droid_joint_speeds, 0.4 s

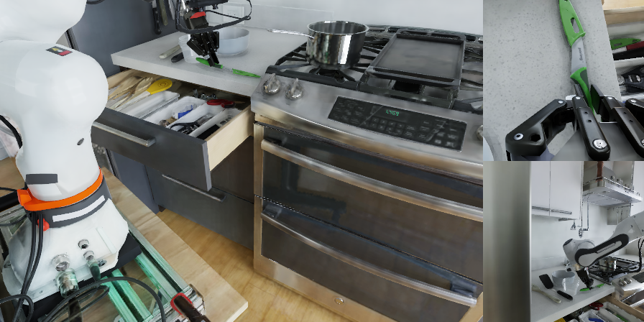R joints 26 38 15 -81 -33 98 -47, 578 304 27, 7 -48 -88, -99 -15 0, 18. Camera -61 -520 369, 55 59 -59, 73 -69 -2

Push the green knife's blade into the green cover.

[-0.02, -0.02, 0.00, -0.03, 0.08, -0.05, 0.15, 1.00]
